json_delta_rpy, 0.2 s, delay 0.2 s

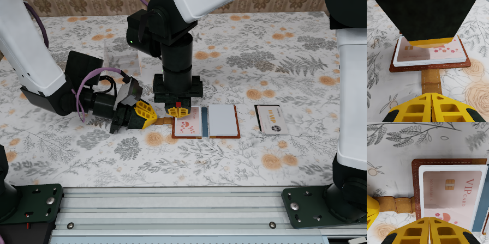R 211 -12 37, -2 2 -100, -1 -100 -2, 0. L 216 54 13, -3 -93 -37, -100 5 -4, 0. Camera -161 -33 457, 63 2 -77, 0 -100 -2

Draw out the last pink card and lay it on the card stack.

{"right": {"position": {"x": 0.2, "y": 0.5, "z": -0.2}, "rotation": {"roll": 0.1, "pitch": 0.0, "yaw": 0.0}}, "left": {"position": {"x": 0.6, "y": 0.6, "z": 0.0}}}
